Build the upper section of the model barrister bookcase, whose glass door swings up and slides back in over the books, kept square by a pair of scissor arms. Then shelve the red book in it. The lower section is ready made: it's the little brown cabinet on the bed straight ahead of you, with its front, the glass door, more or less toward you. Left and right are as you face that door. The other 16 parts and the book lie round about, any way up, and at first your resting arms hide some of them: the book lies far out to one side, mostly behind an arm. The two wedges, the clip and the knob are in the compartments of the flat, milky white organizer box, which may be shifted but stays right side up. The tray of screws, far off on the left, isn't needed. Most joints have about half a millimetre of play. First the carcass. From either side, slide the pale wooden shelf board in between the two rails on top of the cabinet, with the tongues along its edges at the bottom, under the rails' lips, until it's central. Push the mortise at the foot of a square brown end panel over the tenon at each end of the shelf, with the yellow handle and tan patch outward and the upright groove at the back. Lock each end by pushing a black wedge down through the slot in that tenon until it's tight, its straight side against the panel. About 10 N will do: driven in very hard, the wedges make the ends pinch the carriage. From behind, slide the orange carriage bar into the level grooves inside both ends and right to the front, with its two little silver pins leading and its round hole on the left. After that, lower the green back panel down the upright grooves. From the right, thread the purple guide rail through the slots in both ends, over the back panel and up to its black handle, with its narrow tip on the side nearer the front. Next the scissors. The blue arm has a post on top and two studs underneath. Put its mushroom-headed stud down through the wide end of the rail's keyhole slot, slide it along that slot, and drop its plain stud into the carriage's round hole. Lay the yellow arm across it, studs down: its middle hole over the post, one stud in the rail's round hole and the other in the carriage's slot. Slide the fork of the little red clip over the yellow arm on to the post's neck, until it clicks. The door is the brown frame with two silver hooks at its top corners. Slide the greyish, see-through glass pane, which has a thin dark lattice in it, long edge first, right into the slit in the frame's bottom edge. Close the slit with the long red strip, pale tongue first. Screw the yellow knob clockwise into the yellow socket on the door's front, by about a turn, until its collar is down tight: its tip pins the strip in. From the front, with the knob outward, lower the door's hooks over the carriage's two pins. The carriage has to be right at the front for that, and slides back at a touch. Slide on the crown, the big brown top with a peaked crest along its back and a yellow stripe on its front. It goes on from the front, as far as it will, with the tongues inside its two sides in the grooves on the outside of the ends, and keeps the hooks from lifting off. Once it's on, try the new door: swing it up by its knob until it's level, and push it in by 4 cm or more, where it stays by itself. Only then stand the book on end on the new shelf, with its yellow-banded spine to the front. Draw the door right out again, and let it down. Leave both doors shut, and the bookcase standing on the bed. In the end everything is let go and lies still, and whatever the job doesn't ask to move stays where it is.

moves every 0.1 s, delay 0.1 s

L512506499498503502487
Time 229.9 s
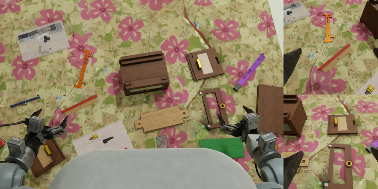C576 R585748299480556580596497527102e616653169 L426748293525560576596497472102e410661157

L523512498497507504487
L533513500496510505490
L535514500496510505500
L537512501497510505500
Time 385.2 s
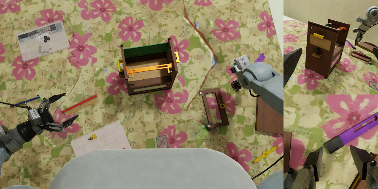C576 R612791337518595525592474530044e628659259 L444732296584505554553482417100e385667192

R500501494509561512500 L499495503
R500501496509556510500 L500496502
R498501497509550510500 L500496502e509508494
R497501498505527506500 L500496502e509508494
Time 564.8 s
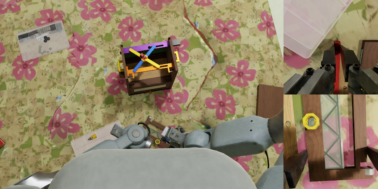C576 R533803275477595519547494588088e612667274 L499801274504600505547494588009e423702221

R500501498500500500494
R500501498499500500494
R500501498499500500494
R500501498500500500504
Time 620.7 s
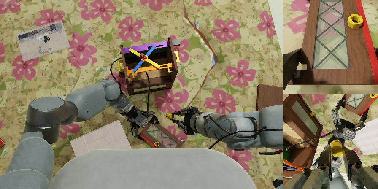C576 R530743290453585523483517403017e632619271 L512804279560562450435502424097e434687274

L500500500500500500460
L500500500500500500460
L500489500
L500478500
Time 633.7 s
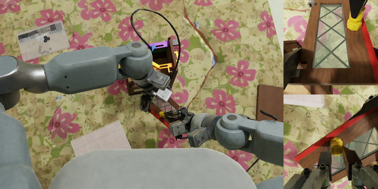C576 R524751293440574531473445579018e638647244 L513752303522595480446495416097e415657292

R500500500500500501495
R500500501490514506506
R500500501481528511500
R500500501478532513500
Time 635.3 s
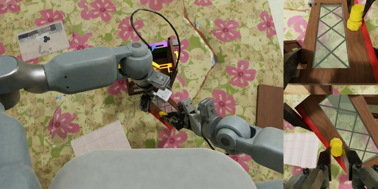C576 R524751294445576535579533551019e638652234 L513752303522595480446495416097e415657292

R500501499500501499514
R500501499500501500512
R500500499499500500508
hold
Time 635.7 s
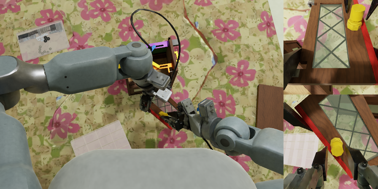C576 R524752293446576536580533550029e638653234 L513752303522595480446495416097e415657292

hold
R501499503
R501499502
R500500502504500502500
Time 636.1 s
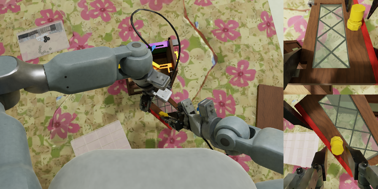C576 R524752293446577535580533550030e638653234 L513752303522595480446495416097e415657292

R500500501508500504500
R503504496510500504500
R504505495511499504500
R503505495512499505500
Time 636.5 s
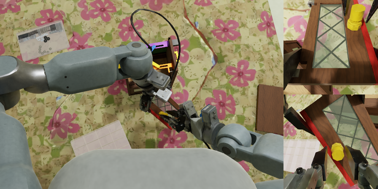C576 R523750295441567545578531555030e638652232 L513752303522595480446495416097e415657292

R504506496512500505500
R503507495512499505500
R502506495512499506500
R503506496511500505500
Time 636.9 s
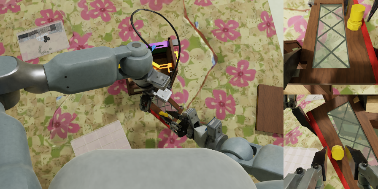C576 R524750294435551556574526562030e638653229 L513752303522595480446495416097e415657292

R503508496511500504500
R502506497509499504500
R504507497506499502500
R503505498505500502500
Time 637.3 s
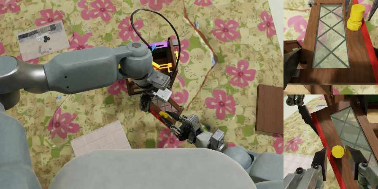C576 R524751294431537562572522566030e636658227 L513752303522595480446495416097e415657292

R501504498504500502500e496509491
R501504497e497505492
R503502500
R502501500500500500470
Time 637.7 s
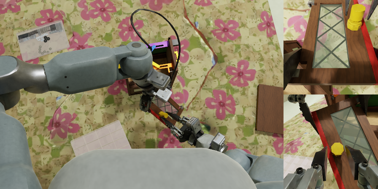C576 R524751293431533564571521567030e635660225 L513752303522595480446495416097e415657292

R501501499500500500470
R501501499500500500481
R501501499500500500484
R501501499500500500484
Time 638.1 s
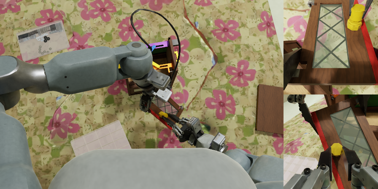C576 R524751293430533564571521567017e635660225 L513752303522595480446494416097e415657292

R501501499500500499484
hold
hold
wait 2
L500500500501500500514
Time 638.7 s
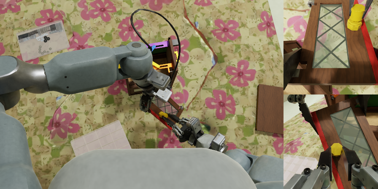C576 R524751293431533564571520567017e635660224 L513752303522595480446494416097e415657292

L500500500501500500505
hold
hold
hold
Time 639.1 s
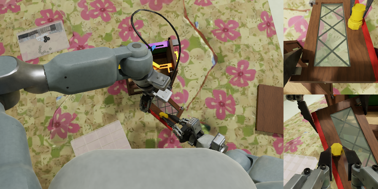C576 R524752293431533564572520567017e635660224 L513752303522596481446495416101e415657292

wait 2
R499499502503499497490 L497489502
R497499504506498494490 L494477505
R494498506509496490490 L493469508501501498500
R492497507511495487490 L492467508502502496500
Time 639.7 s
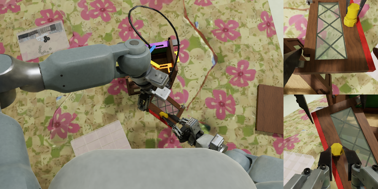C576 R524752293431534564571511570017e635660225 L511747304522596481446495416101e412654291

R492496508511496487490 L483472505505504492500
R492496508510496488490 L476475504508506488500
R493496506506497492490 L480485500506504492500
R494496506507497492490 L480489498506504492500
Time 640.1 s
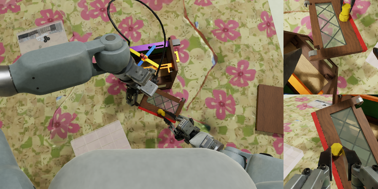C576 R522752296434537565566487574017e634661225 L503737307531594487442508419101e398648285

R493497507509496489490 L475489497508506488500
R494497506507497492490 L474493499505503491500
R494495506507496492490 L476494497505504491500
R495498507508495488490 L472493499509505489500
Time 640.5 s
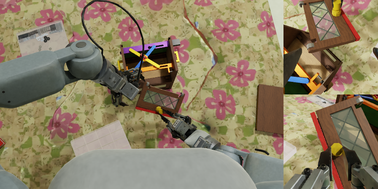C576 R520752297435539566559471575017e634662226 L494734307544590494439525425101e385645272

R494496507507497492490e497505498 L472498499506503492500e473495462
R493496507507497492490e497506498 L476497496506504491500e478495463
R495499507508495488490 L471496499509504489500
R495497506506496491490 L471500498506502493500
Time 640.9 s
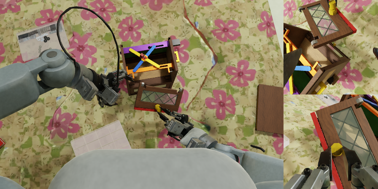C576 R518752299438542566548454575017e633664226 L483733308556583502439543433101e375642257

R494496507506496492490 L474500497506503492500
R494498506508495489490 L469498499509505489500
R494498505506496491490 L468503500506502493500
R494499505505495491490 L470504498506502493500
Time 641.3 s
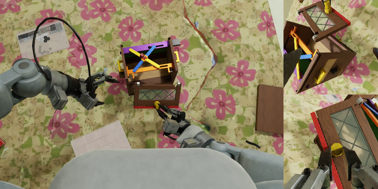C576 R517751302440544567536440571017e632665228 L472732308567574508442558443101e369636243

R495500507507494488490 L469501498509503490500
R496499507506495491490 L468505499506501493500
R496498503502498497490 L470505498506502493500
R498499501 L467502498510503490500
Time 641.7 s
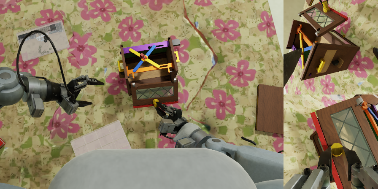C576 R516752303441546567523431568017e631666230 L462732307576564513448572453101e366632235

R498499501 L468505499507501493500
R498499501 L469506499506501494500
R498499501 L472503500508502492500
R498499500 L469506500507501493500
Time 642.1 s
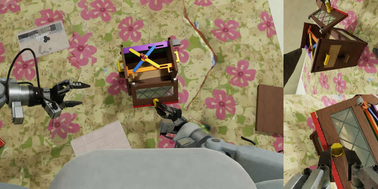C576 R516751304441546567523430568017e631666230 L451732307584552518456583467101e366632232

L481506499503500497500
L486505499502500498500
L488500500504501496500
L485504500503500496500
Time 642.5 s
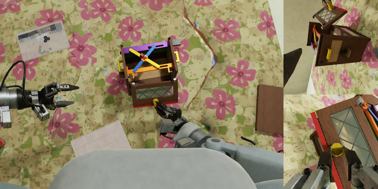C576 R516751304441546567523430568017e631666230 L444733307587544520461588473101e366632233

L488505500502500497500
L491505500502500498500
L492503500502500498500
L493503499502501498500
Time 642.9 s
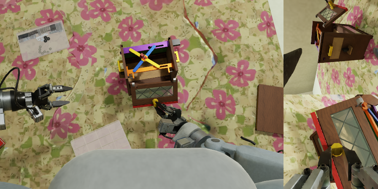C576 R515751304441546567523430568017e631667230 L439733307589539521465591478101e366634234

L492503499e501499508
L492503500502500499500e501499508
L495501501
L498502501
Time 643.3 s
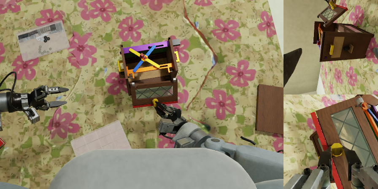C576 R515751304441546567523430568017e631667230 L437734306590537522467592481101e367634235

hold
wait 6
R500500505500499500490
R499500509
R500500511
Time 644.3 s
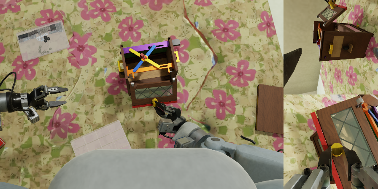C576 R515751304441546566522431569017e631667231 L436734307590537522467592481101e367634236

R501501509
R501501506
R500501505
R500501505
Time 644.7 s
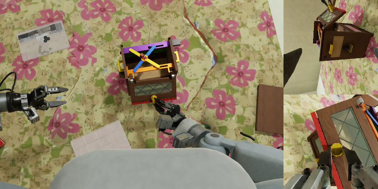C576 R514751307440546566522430568017e630667232 L436734307590537522467592481101e367634236

R500501506
R501501507500499500490
R501501507
R503501507
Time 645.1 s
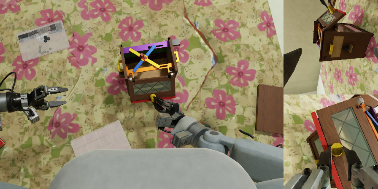C576 R513751309440546565521431569017e630668233 L436734307590537522467592481101e367634236

R503501506500498499490
R504502506500497499490
R505502507501497500490
R504502505
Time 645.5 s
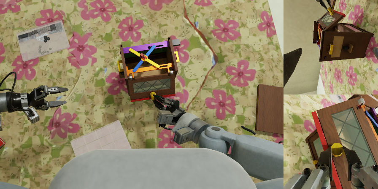C576 R513751310438546563519431569017e630667234 L436734307590537522467592481101e367634236

R504502503
R503501501
R503501501
R502501501
R502501501
R502501501
R502501501
R502501501
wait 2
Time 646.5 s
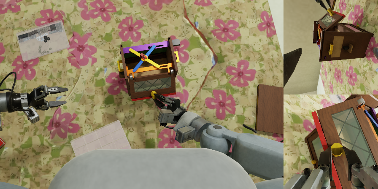C576 R514751311437546563519430569017e630667234 L436734307590537522467592481101e367634236

hold
R500501500500500498490
R500503500
R498502500
R498504500
R498505500
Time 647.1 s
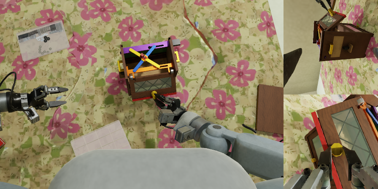C576 R514752311438547563517430569017e630667234 L436734307590537522467592481101e367634236

R498505500
R499505500
R499502500
hold
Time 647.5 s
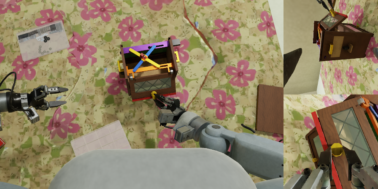C576 R514754312438547563517430569017e629668235 L436734307590537522467592481101e367634236

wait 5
R499503500504499501490
R499506502508499501490
R501509502509500501490
R501509502509500501490
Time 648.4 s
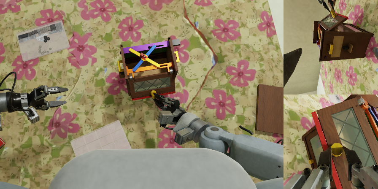C576 R514755313437541566518425563017e628670234 L436734307590537522467592481101e367634236

R500509502509500501490
R500509502509500502490
R500508502509500502490
R501509503509500501490
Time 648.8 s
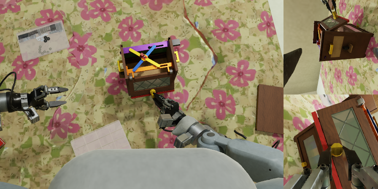C576 R513758314435529571520417552017e624675233 L436734307590537522467592481101e367634236

R500508503510500501490
R501508504510500501490
R501508504509500501490
R501508505509501501490
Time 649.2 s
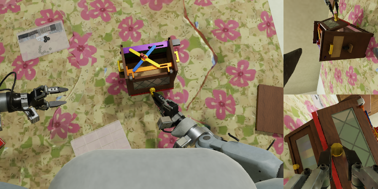C576 R513760316435517574522411539017e619681233 L436734307590537522467592481101e367634236

R500508505509501501490
R500508505510500502490
R501507506510500501490
R501507507509500501490
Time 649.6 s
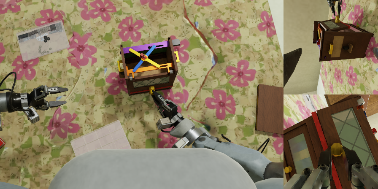C576 R513762318435504576525407526017e612687234 L436734307590537522467592481101e367634236

R500506507509500501490
R501506507509500501490
R501505504506500500490
R501504504505500500490
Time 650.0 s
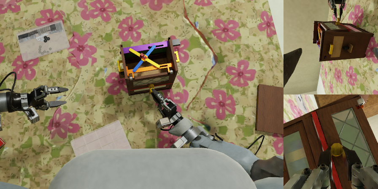C576 R512764320435492575527405514017e605692236 L436734307590537522467592481101e367634236

R500503504506500500490
R500504505506500500490
R500504505506500501490
R501503503503500500490e489506499
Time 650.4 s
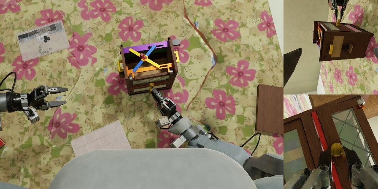C576 R512765322435485574528404506017e600695237 L436734307590537522467592481101e367634236

R501503501e497502496
R501501500499501500515
R500501499499500500515
R500501499500500500513
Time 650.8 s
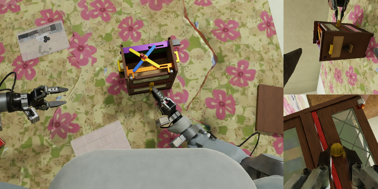C576 R512765323435484574528404504023e597697237 L436734307590537522467592481101e367634236

R500501500500500500505
hold
hold
hold
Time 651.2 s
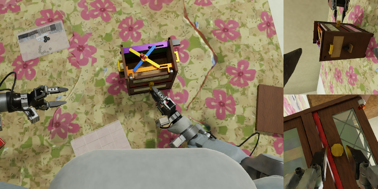C576 R512765322435484574528404504032e597697237 L436734307590537522467592481101e367634236

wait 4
R508502490
R515503481
R524506476496501501500
R527505477493501503500
R531504484490502504500
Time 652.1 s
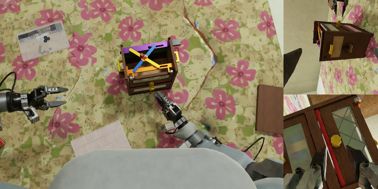C576 R519767316436486575530405507032e601695233 L436734307590537522467592481101e367634236

R535503492488503505500
R532502495489503505500
R531502496489503505500
R532503496488503505500
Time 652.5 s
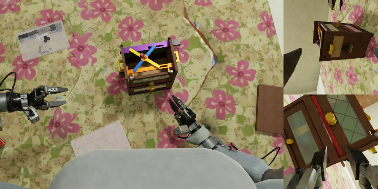C576 R534768314440494580536409520032e611689229 L436734307590537522467592481101e367634236

R532502496489503504500e519484487
R532502496489504505500e517484486
R534502496489505506500
R533502496490504505500
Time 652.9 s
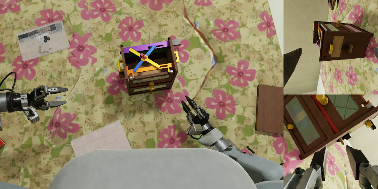C576 R547769313445503583544417533032e618682225 L436734307590537522467592481101e367634236

R533503496490504505500
R533503496489505505500
R532503496490505505500
R531502496490505505500
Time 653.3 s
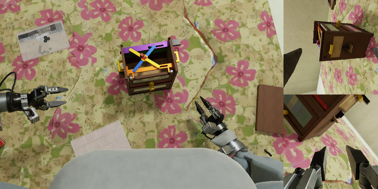C576 R562770313451512586553426541032e625675223 L436734307590537522467592481101e367634236

R532503495490506505500
R532502495491505505500
R531503494490505506500
R533503495490507506500
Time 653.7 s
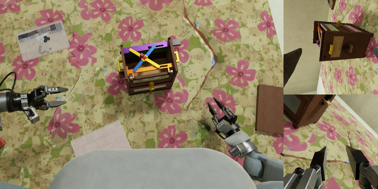C576 R576771312458521588562436545032e630668222 L436734307590537522467592481101e367634236

R531503495491506505500
R530503494491506505500
R533503494491507505500e507486492
R530503493492507505500e506488491
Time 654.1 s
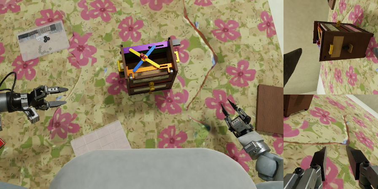C576 R590773311465530589572448546032e634662222 L436734307590537522467592481101e367634236

R532503494492508505500
R533504493492508506500
R531503494493507505500
R532505492492507505500
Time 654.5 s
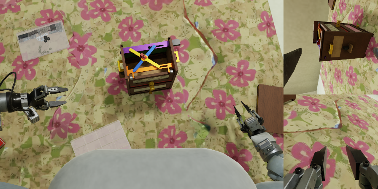C576 R604774309473538589581459542032e636657220 L436734307590537522467592481101e367634236

R535504492492508505500
R534504492493508504500e503490491
R533505491493508505500e502493489
R536505492493510505500
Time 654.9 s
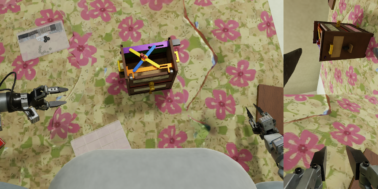C576 R617776307481546587589470535032e638653219 L436734307590537522467592481101e367634236

R535505492493509504500
R533505492493509504500
R534506491494510504500
R533505492494509504500e500497491
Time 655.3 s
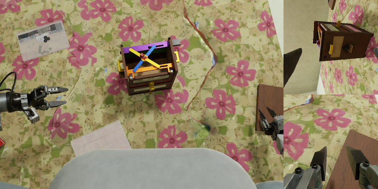C576 R632778305491553584595479523032e639650218 L436734307590537522467592481101e367634236

R533506491494510504500e499499489
R537505492495512505500
R532506491495510505500
R533507492495510504500
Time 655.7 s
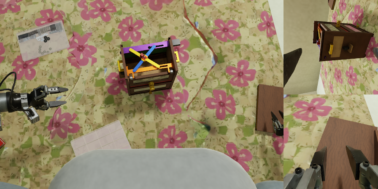C576 R646780302500559580599488510032e639649215 L436734307590537522467592481101e367634236

R533508492496510503500
R531507493496509503500
R518505495497506502500
R515504501499505501500e496507494
